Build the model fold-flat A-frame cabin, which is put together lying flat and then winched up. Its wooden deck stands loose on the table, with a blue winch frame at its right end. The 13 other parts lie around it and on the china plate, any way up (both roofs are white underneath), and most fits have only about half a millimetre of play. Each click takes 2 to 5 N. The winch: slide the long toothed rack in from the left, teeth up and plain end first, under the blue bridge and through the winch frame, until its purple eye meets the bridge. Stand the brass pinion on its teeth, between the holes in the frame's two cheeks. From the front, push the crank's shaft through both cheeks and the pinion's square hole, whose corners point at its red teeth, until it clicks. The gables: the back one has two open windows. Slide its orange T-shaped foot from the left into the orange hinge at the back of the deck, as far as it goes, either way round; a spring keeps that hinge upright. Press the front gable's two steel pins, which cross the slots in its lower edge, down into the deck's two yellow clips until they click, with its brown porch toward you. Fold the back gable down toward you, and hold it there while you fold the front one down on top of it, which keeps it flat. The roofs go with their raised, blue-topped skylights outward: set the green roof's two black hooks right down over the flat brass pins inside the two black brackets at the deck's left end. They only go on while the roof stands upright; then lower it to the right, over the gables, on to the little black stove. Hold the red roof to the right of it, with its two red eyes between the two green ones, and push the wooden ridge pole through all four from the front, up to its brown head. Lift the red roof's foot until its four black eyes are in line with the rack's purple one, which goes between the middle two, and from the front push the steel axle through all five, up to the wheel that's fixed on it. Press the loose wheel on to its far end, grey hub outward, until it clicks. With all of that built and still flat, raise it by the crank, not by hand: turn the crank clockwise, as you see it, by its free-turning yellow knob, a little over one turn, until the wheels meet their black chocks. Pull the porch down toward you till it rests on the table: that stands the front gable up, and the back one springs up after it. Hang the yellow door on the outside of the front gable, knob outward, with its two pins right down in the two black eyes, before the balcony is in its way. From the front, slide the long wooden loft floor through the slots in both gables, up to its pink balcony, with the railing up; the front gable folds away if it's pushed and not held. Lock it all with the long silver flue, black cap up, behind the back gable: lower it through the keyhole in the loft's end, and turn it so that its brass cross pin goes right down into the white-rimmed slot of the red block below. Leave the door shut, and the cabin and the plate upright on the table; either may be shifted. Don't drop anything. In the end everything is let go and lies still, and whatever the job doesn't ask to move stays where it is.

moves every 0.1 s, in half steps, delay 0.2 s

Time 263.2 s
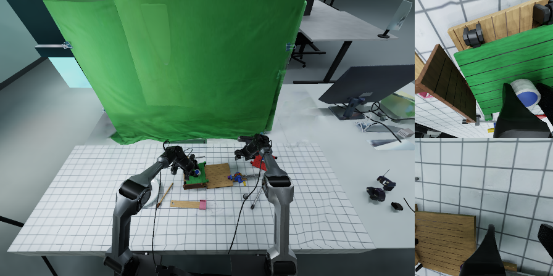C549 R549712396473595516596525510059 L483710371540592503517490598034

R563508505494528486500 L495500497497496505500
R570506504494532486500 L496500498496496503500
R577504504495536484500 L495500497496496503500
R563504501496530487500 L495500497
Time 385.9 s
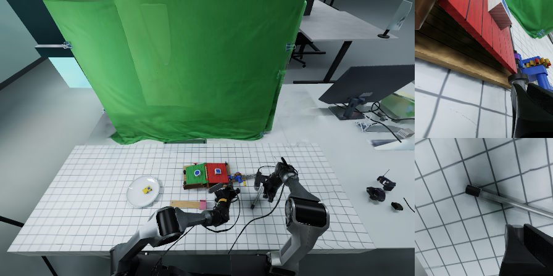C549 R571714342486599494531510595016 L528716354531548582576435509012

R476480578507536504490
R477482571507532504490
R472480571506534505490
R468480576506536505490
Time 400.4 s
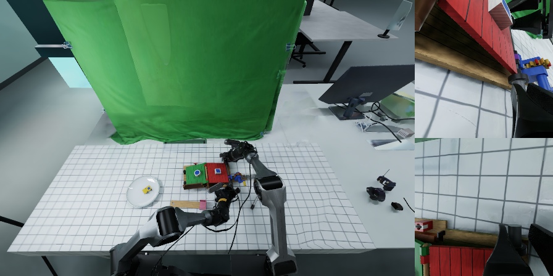C549 R525718397464589530593534511034 L528716355531548582576435509012

R528440476
R533440470
R525466473
R515492479494502499500
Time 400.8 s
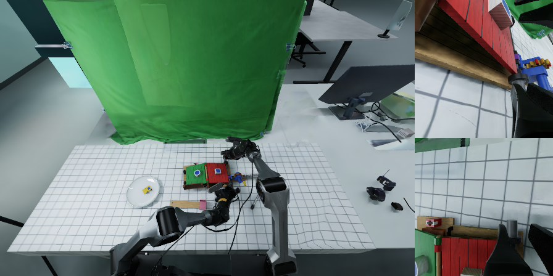C549 R527709397464587533593534512034 L528716355531548582576435509012

R508508484493502501500
R507512486493500501500
R506510489
R507508490
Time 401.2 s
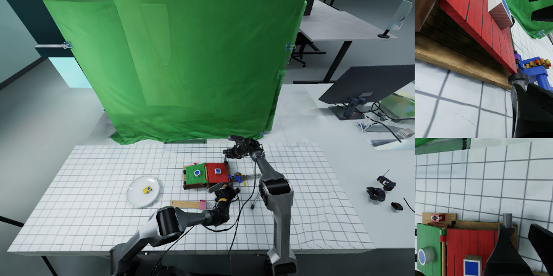C549 R529705395464587532593534512034 L528716355531548582576435509012

R506506492
R503504495
R500502496
hold
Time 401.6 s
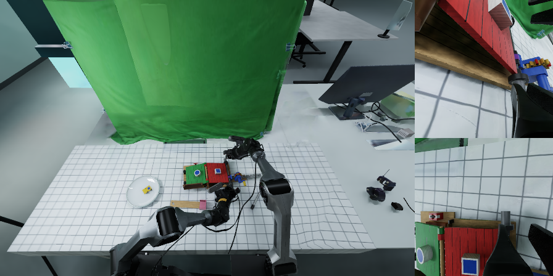C549 R530706394464588531593534511034 L528716355531548582576435509012

hold
hold
hold
L500500500500498500514
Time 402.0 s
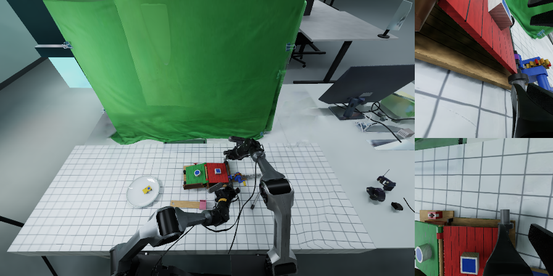C549 R530707394464588530593534511034 L528716355531548582576435509012

L500500500500498500511
L500500500500500500507
L505502498
L506502497
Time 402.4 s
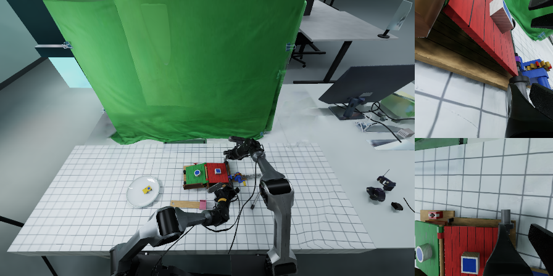C549 R530706394464588530593534511034 L527716355530547583576436510022

L506502497
L505502498
L505502498
L505502498
L504500497
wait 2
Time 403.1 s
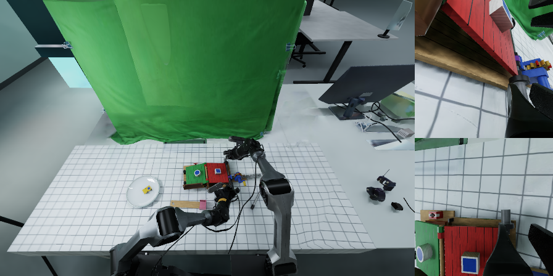C549 R530706394464588530593534511034 L528716355530547583576435509022

hold
R520500479496500500506 L496494487
R541502456492498503506 L490486475
R557502442487496503500 L487478464
R544500458492496503500 L491476469
